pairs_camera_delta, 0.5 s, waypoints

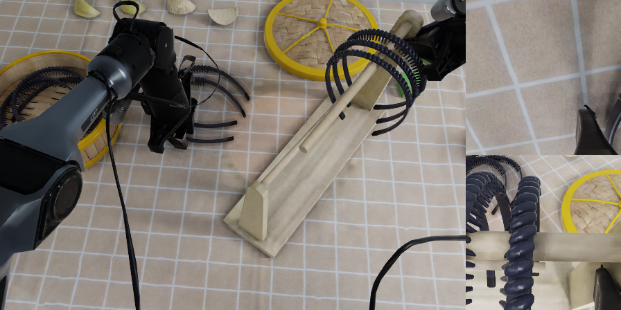R 250 -159 741, -61 -11 78, 61 -69 38, 11. L -84 -31 871, 16 53 83, 30 -83 47, 24. Camera 753, 0 -50 -86

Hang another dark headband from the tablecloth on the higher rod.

R: position x=+0 y=+0 z=+0 rotation rx=+0.1 ry=+0.0 rz=+0.0 grip=-5 | L: position x=+3 y=+2 z=+7 rotation rx=+0.8 ry=+0.2 rz=+0.0 grip=+1
